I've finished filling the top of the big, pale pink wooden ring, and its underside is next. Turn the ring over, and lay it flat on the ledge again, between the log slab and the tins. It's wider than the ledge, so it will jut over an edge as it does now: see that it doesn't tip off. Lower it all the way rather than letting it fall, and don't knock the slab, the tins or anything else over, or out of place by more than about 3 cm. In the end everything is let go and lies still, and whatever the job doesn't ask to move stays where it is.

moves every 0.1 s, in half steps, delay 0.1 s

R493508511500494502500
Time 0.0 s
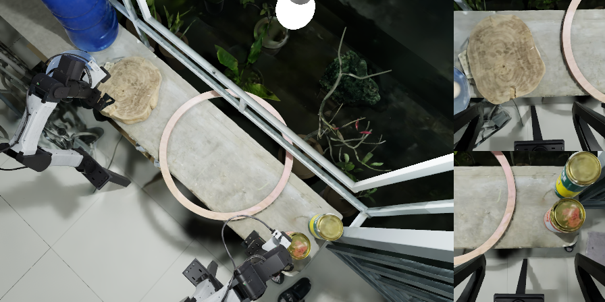C577 R534768231529589535575501434098 L385769365530590531574498433098

R487514520500490502500
R470532542499478504492
R454544565501466506492
R429560584502454509491
R412568595503446507495
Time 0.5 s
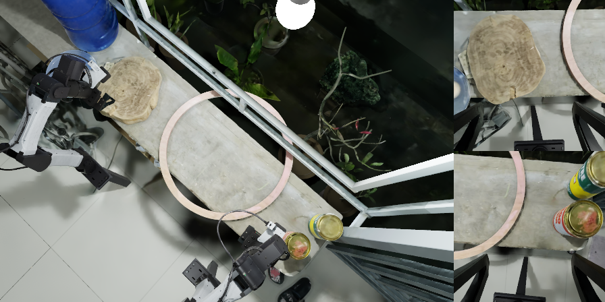C577 R530775238522591536582502443090 L385769365530590531574498433098

R396574593504442507493
R392572586505442505495
R388568577507442504493
R387564572510444502495
R382562565512444503494
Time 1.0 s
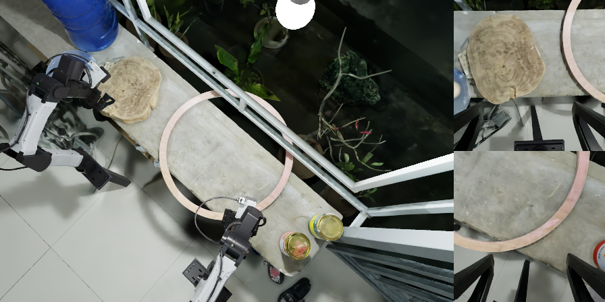C577 R510792257504591542598505479079 L385769365530590531574498433098

R380562558512444503500
R373562551512444503493
R370564546512444503495
R367568535510446502493
R367570527508446502495
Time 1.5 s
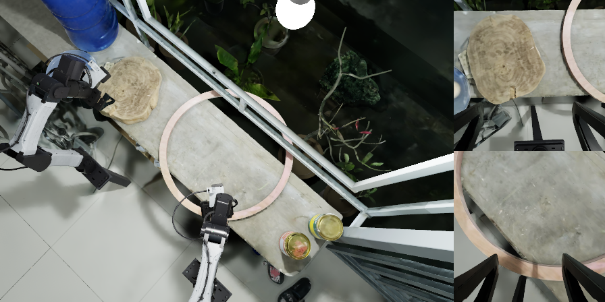C577 R486806270488586549598504517069 L385769365530590531574498433098

R367566515508448502493
R371564507507450504495
R382560497507454504493
R393556494505458503500
R414546492503468503494
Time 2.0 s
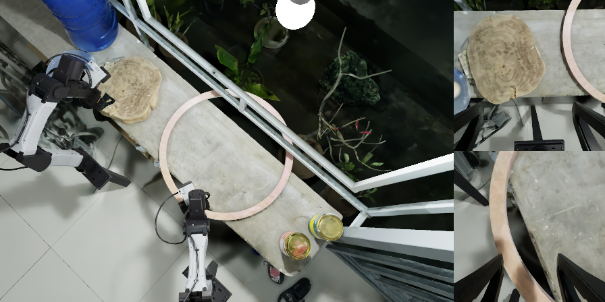C577 R460820274472583549588501548059 L385769365530590531574498433098

R430536494503474503500
R452526495501482504500
R466520496501488504500
R478514499501492502500
R482508498500492502500
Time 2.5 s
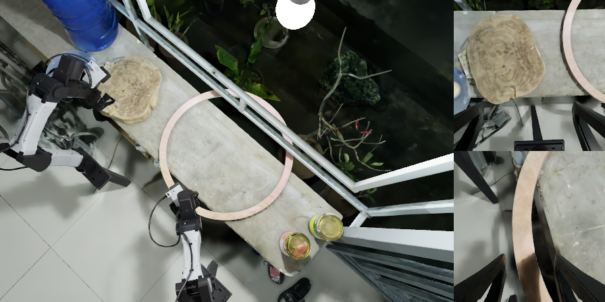C577 R450827274466581547581500559054 L385769365530590531574498433098

R486504499500494502500
R488502499
R488500499501494502500
R488500499501494502500
R488500499
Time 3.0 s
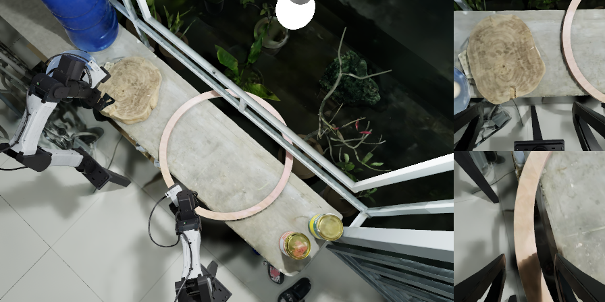C577 R450827274465581547581500559054 L385769365530590531574498433098

R490502498
R492500498
R496500499
hold
hold
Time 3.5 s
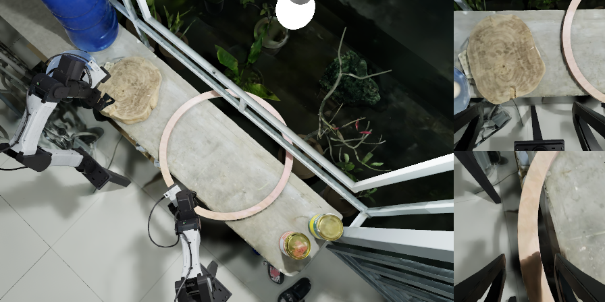C577 R448827274463581546579501561054 L385769365530590531574498433098

hold
hold
R494514509
R486526515
R476550523
R472562533
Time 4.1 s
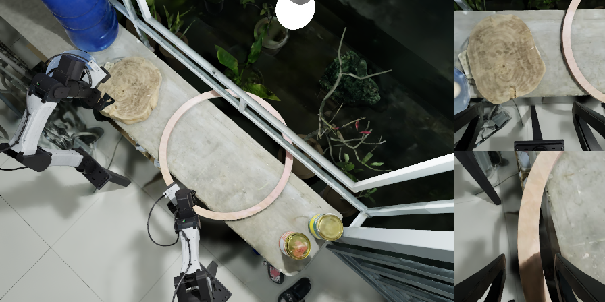C577 R445831276462580547578500563054 L385769365530590531574498433098

R476564533496506499500
R482552533496508499500
R488526532500508498500
R492506535504508499500
R495492532506508499460
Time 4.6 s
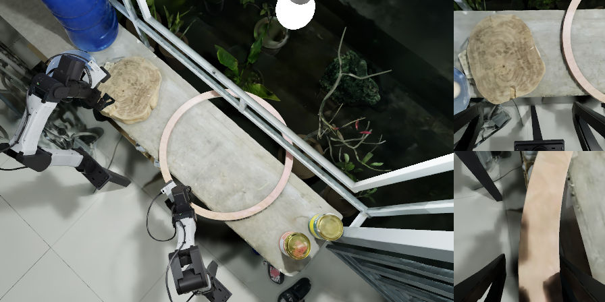C577 R441844279462582542577503564054 L385769365530590531574498433098

R498486528506508499460
R496486519501506502466
R507486522502510500468
R507484522502512500468
R507484522502512500468
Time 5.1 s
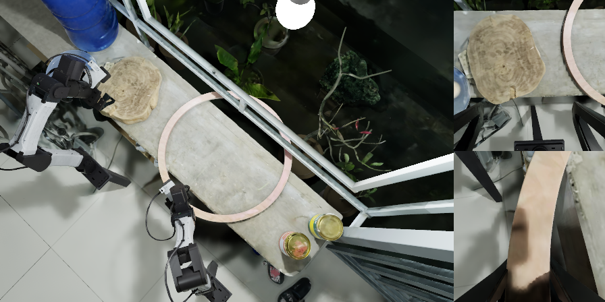C577 R440844280462582543576501565032 L385769365530590531574498433098

R502480519501512502490
R495476513501510502490
R485462503499512506490
R473448494498512508490
R460422478495514511490 L500494498502500499500
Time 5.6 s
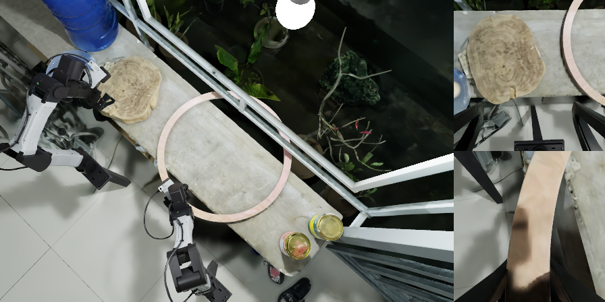C577 R438842280462582543577503563032 L385769365530590531574498433098

R448404467495514513490 L503488495505498495500
R437376463496516519490 L507470489509496490500
R428360463495518521490 L508452481514494483500
R426338466498518526490 L515426473523492472500
R424326472499520531490 L520408468527492465500
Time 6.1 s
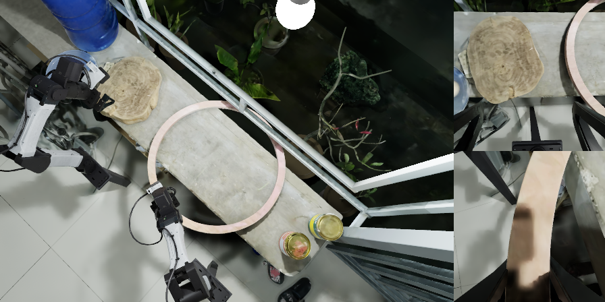C577 R427827271459584536581515556032 L385767364533588534575497434098

R431312480503520533490 L521400462526490459500
R436302485504522538490 L522398460525488454500
R443288491507524543490 L524398458519490451500
R450280493508524545490 L522400456516490450500
R463276493510524547490 L524408456509492451500
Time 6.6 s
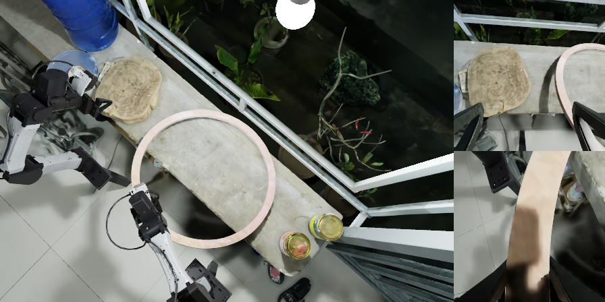C577 R414800266451581533583532545032 L389752356550572548576490436098

R473278492509524549490 L526412457507494450500
R489278495513524548490 L525414454503498451500
R500278498515524551490 L525418452501500451500
R516276502519524552490 L528424451497502452500
R528276504521524550490 L528430449492504453500
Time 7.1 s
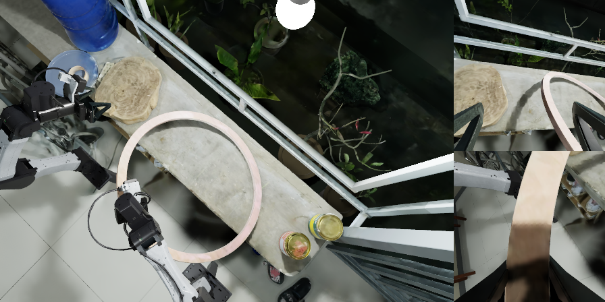C577 R408767267438567540578555530032 L396738347568553550570471435098

R541278509526524549490 L527440447488508456500
R548284515528526548490 L527444447485510460500
R552298522531528544490 L528450443482514461500
R555312527534530539490 L530452441480518463500
R558332532535532535490 L527454434478520464500
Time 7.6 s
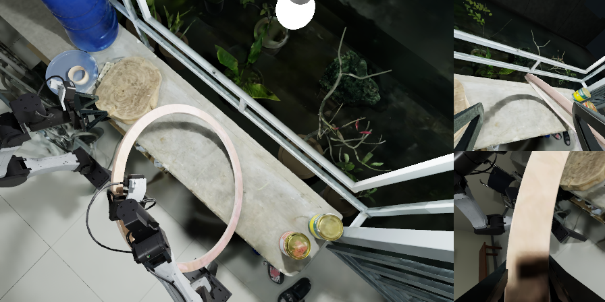C577 R414731272430543557562577518032 L402726335585534540552450431098

R564342533539536534490 L525452428476524464500
R570352537542540530490 L519452424475526466500
R572356535542542530490 L516454424473528467500
R570366533540542530490 L510456422472530471500
R571372531540544530490 L506456419473532473500
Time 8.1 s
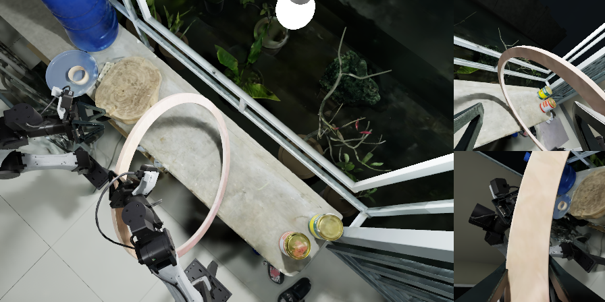C577 R423711283440520577545588512032 L408717321597518519526433431098

R573382529538546529490 L501456416473536475500
R574386527536546531490 L497456417473536475500
R575394523534546532490 L490458418474536480500
R575400521533546534490 L486460419473538482500
R574408517530544538490 L482460426475536482500
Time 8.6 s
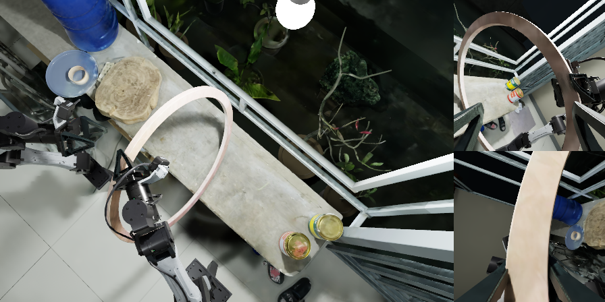C577 R432700295463501593530595512032 L409710305600504494499420439098

R573418513527542541490 L479462430477534482500
R566434507524536540490 L480466436480532487500
R563444504522532540490 L481468442482530488500
R556456498518526537490 L484472455486524491500
R551464493515522532490 L487476460487520493500
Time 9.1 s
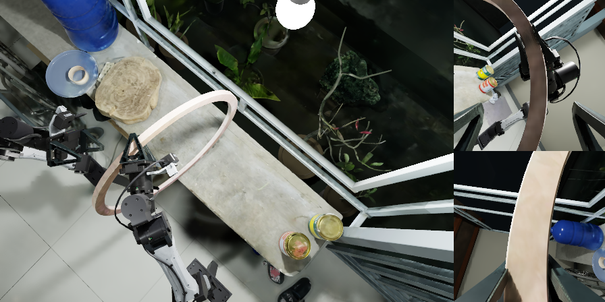C577 R441694304490485598507598516033 L407704291596493473480414452098

R543470491514518528490 L490480471491514494500
R537474492514514528490 L494482480493510494500
R525476491513506525490 L498486491495504495500
R515478489511500523490 L501490494
R509478488512498519490 L501492494
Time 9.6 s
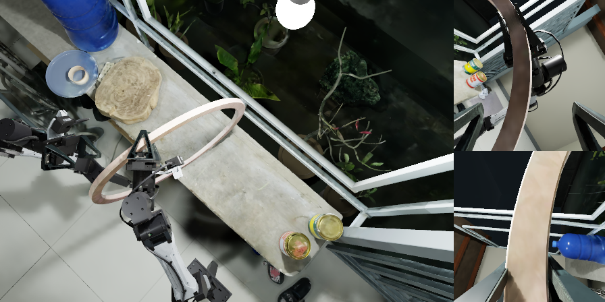C577 R447693305503482598502598518033 L406703288594490467476413456098

R505478487510496517490 L501492496
R503478486511494515490 L499492496
R501478486511494515490 L500490498
R501478486509492514490 L500494498
R501480486507492514490 L500496500
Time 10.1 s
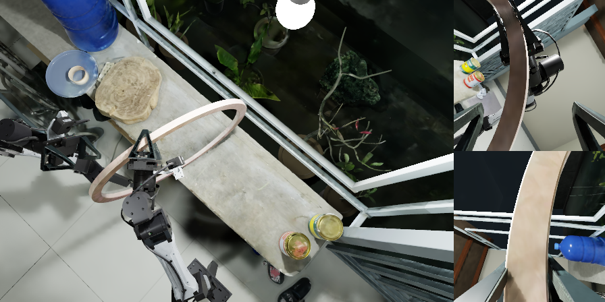C577 R448693306505481598500598519033 L406702287593489466474413457098

R500480484507492512490
R497480485507494512490
R493482486506492510490
R493482486505494505490
R497484485
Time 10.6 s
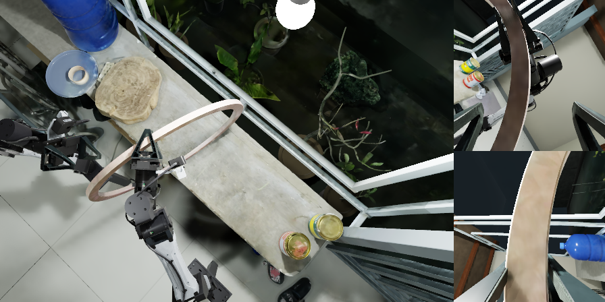C577 R449693306504479598491597521034 L406702287593489466474413458098

R503484486503502488490
R513484489502508482490
R519484488503512480490
R519482488502512482490
R517482488504510484490
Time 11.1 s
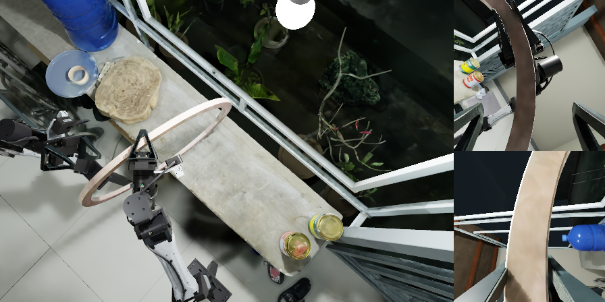C577 R446693306500480598486597520034 L406702287593489466474413458098

R515480487505510487490
R513482489503508488490
R511484488504506491490
R509484490503504495490
R504490493
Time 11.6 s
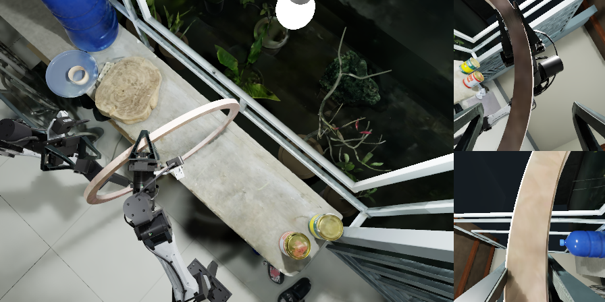C577 R447692305503479598494598521034 L406702287593489466474413458098

R500488492
R499490494503496507490
R499490494503496507490
R497494495503496505490
R497496497
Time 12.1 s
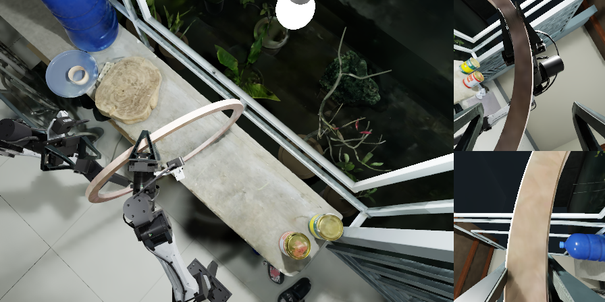C577 R448691305504478598495597522034 L406702287593489466474413458098

hold
R496502501
R495504503
R495504503
R495506503
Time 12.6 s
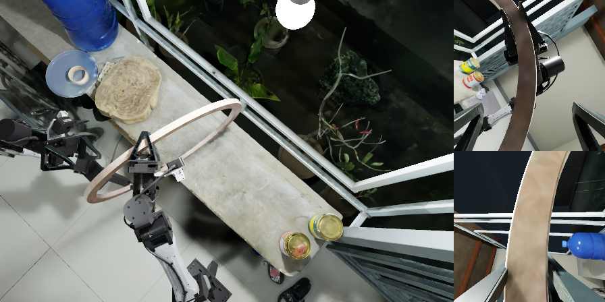C577 R448690304504477597493597523033 L406702287593489466474413458098

R497508503
R499508504
R499508504
R499508504 L518496492499500498500
R499508504 L536494486496500493500
R499508504 L568500473492498490495
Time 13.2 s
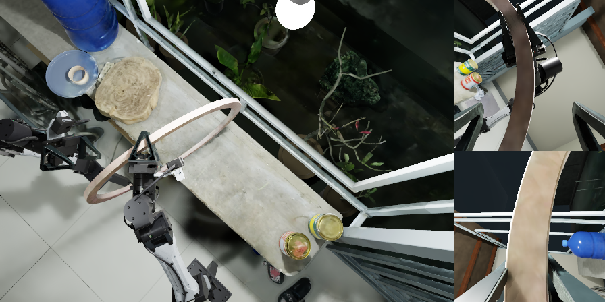C577 R448690304503477597493597523033 L407700287593485466471414458098

R499508504 L594516466490496491495
R499506504 L602532466493496503492
L597538471497496512495
L566528480500496510492
L536510488499498504494
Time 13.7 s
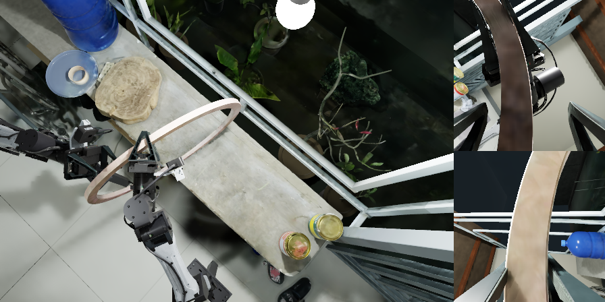C577 R448691304503478597494597522033 L425699280592478468466414462088

L507494497498500500460
L491484502497500495460
L489486502497500495460
L491490502499500498460
L493498503500500500465
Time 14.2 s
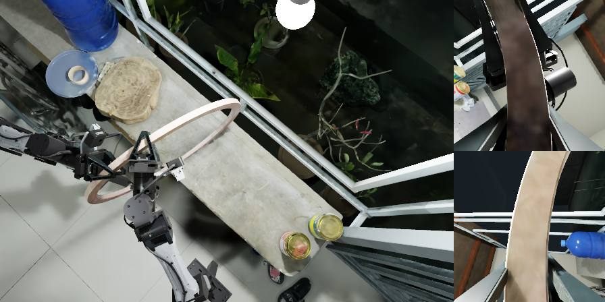C577 R447691304502478597493597522033 L429700278592479468466414461034

R502498499 L497502505495498503468
L497502505495498503468
R504498499 L497502505495498503468
R502498499499502498540 L497502505
R502498499499502498540 L497500505
R502498500499502498540 L497500505
R498514510494502499513 L495492503
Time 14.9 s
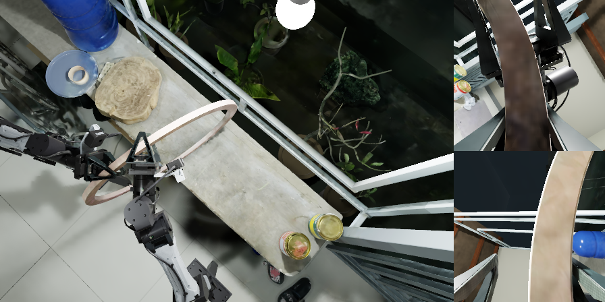C577 R448688303502475597493597525074 L429701278592480468468414461033

R497520514494502501507 L497494505
R496524516492502500500 L497494505
R496524516492500500500 L497494505
R496524516494500501500 L497494505
R494522515494500501500 L497494503
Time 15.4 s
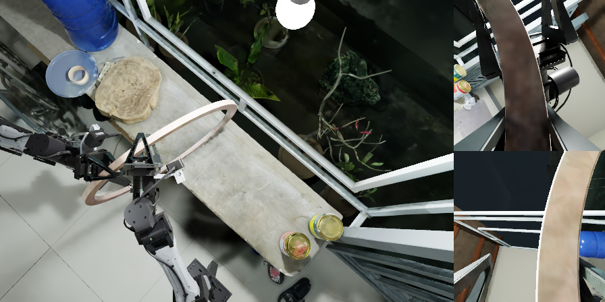C577 R448687302502475597494596526083 L429701278593480468468413461033

R497524503494502501500 L496496501
R500526490494502499500 L496496501
R530534466494508490500 L496496499
R555540449491514484500 L497498495
R595540446489524469500 L503500488504508499490
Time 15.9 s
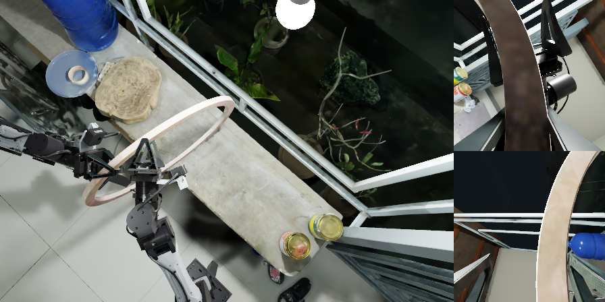C577 R451688297504475597495597525083 L428700280593479471469413462033

R625538455487532458500 L507502485506508501490
R644536463485540449500 L518508473511512505490
R643536469482540445500 L529510464515516507490
R631526465481540442500 L541518446520522513490
R622516460481540440500 L546524435523526516490
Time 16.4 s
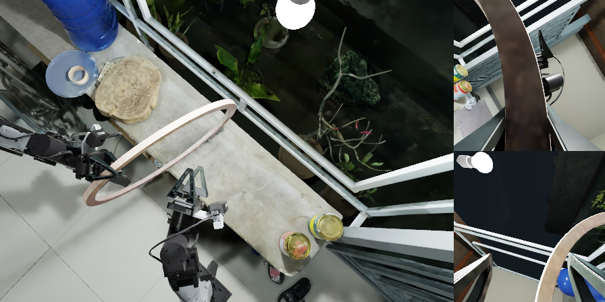C577 R484685278527471592522595523083 L431701278593482468470413461033

R603504452484538443500 L545534412528532519490
R589496451486536445500 L542544397532538522490
R567494458488530452500 L536556373535542525490
R550498469487526458500 L532564362537544527490
R536508488485520466500 L524574352537542525490
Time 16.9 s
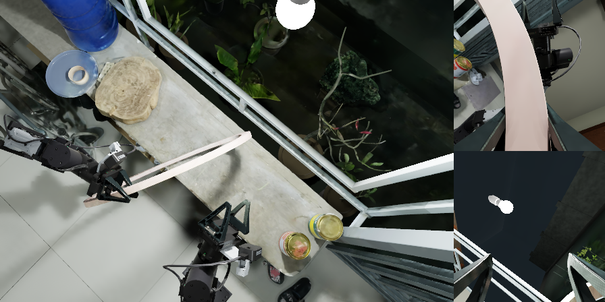C577 R508676257545458579555582512083 L438706260585502447474414455033

R529514500484516472500 L518580350538538523490
R520524519484508480500 L513590355538534521490
R515530532483504486500 L508594358537530519490
R510536545483498492500 L507602372538524515490
R511538552482498496500 L507610381539520511490
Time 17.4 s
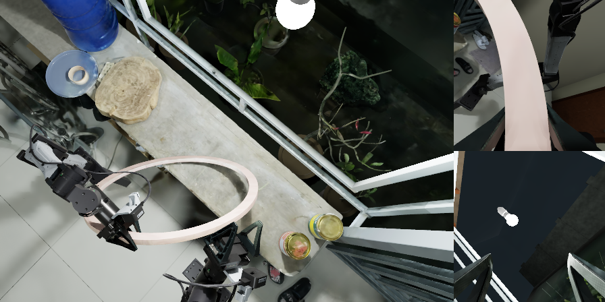C577 R511671247548450572568573505083 L439723229564532430474423441033

R510540554484496498500 L512626396539516507490
R511540552484496500500 L517640408542512504490
R510540554485496501500 L525658428545508502490
R510540554485496501500 L537680447549506501490
R510534547487496501500 L551702473554502498490
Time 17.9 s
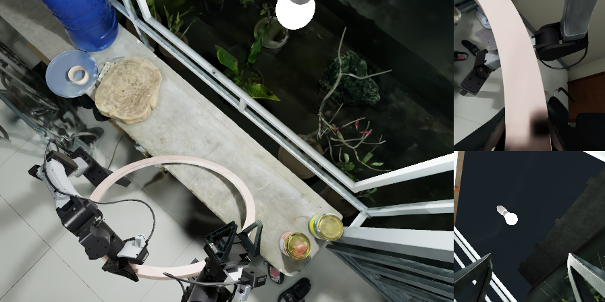C577 R512672248548451573569572503083 L435744208554550432472434430033

R506524534490496500500 L568718497557498495490
R502512517 L575716523560494491490
L576700542556492488490
L579682557552490487490
L583674566550488489490
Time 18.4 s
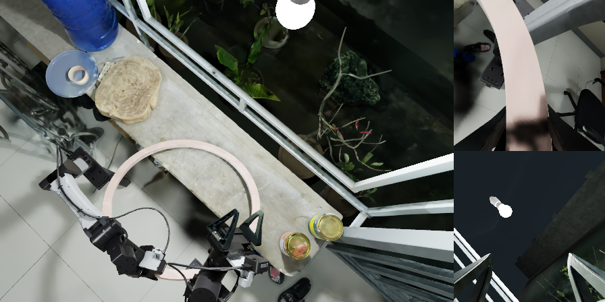C577 R512676254546455577569572501083 L442781204553566447473453416033

L583672575547488490490
L582670579547488492490
L572662578544490496490
L567652575540492495490
L558638571538494496490
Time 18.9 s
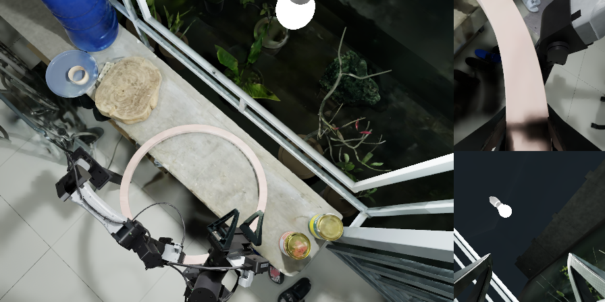C577 R513676254546455577569572501083 L455810213559573465478472406033

L550630567536494496490
L542620559533496497490
L536612556531496499490
L530600550529498498490
L528592549527498498490
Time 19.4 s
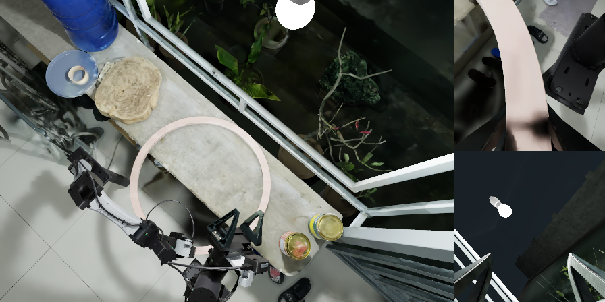C577 R513676254546455577569572501083 L462829219561576477481485403033

L522580546525500500490
L519574543522500501490
L515562540520500501490
L512552536518500500490
L510544535516502500490
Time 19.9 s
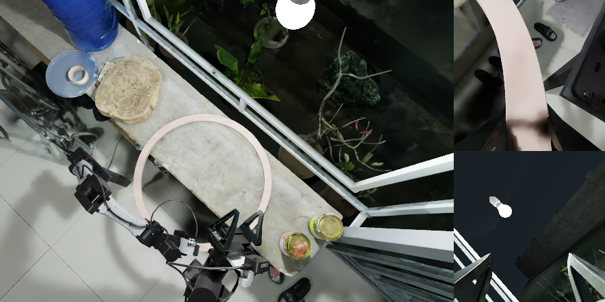C577 R513676254546455577569572501083 L465838222562576482482491402033

L509538533516502502490
L507536532516502502490
L507536532516502502490
L507534532516502502540
L507534532516502502540
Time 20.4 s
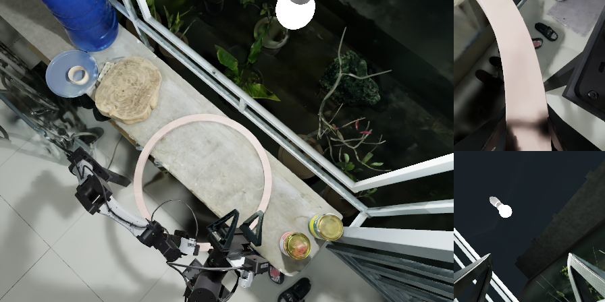C577 R513676254546455577569572501083 L465839222563576483482492402036

L506532528514502501539
L493532511509504504509
L485532494505506505500
L483526492503506507500
L489514493
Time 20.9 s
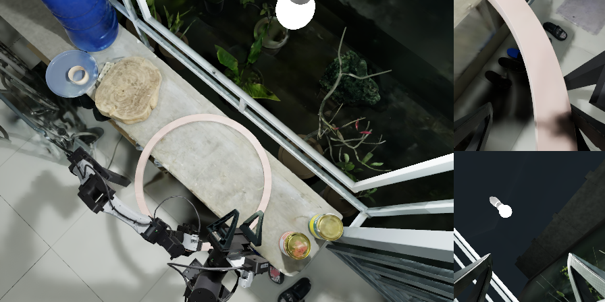C577 R513676254546455577569572501083 L468841227564576488484498401078

L491506494
L482494496
L476482499
L452448505
L437408508
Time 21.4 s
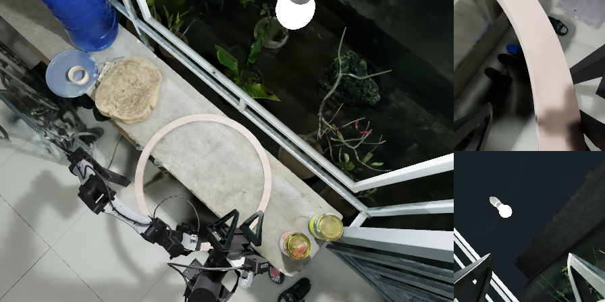C577 R513676254546455577569572501083 L465844228561578489482499402078

L430380511495498495500
L443362507492496490500
L462380504491494488500
L475406500490494490500
L485440501494494492500
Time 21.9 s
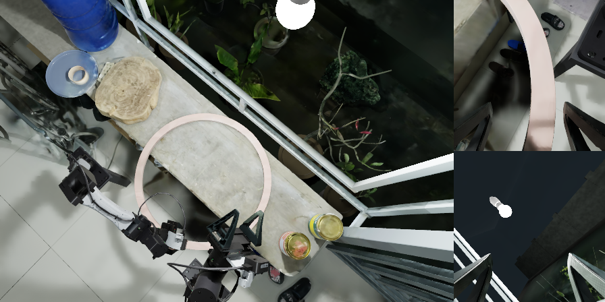C577 R513676254546455577569572501083 L452830230560579488480500402079

L491458502495496495500
L496458499493496494500
L499456498493496494500
L499454496494496492500
L501454496494496492500
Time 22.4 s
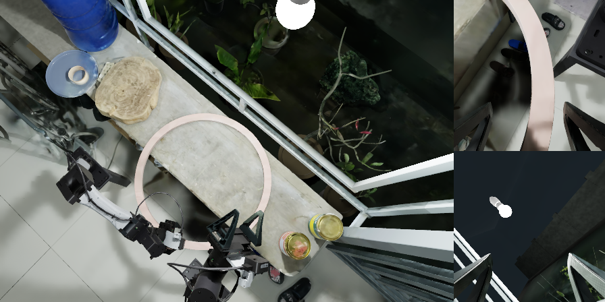C577 R513676254546455577569572501083 L451829231560580489481501402079

L501458496494496492500
L500470498495498495500
L500488498
hold
hold
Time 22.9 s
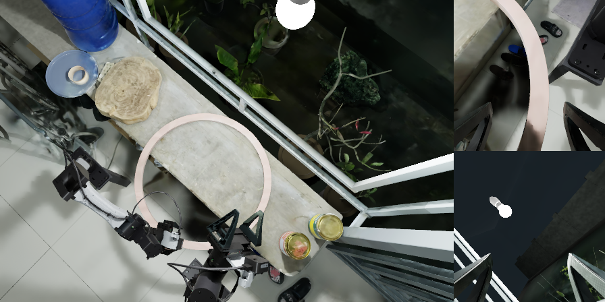C577 R513676254546455577569572501083 L451823230563577488482498402079

hold
hold
hold
hold
hold
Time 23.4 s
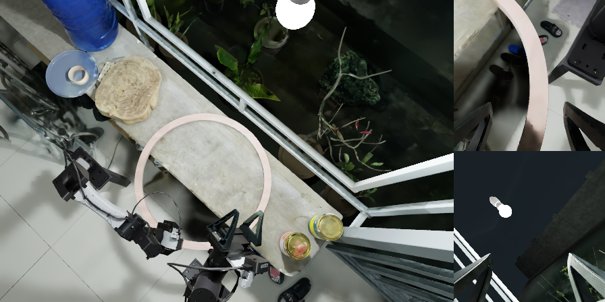C577 R513676254546455577569572501083 L451823230563577487482498402079

hold
hold
hold
hold
hold
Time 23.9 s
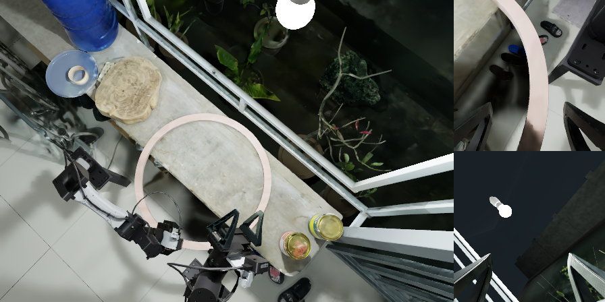C577 R513676254546455577569572501083 L451823230563577487482498402079

hold
hold
hold
hold
hold
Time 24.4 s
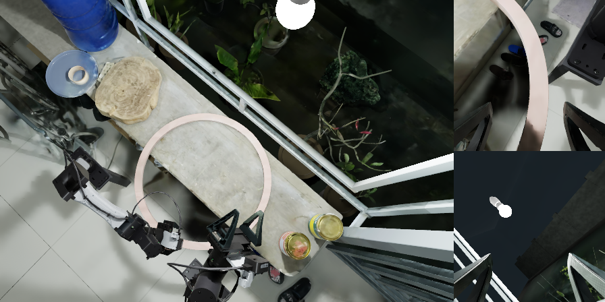C577 R513676254546455577569572501083 L451823230563577487482498402079

done
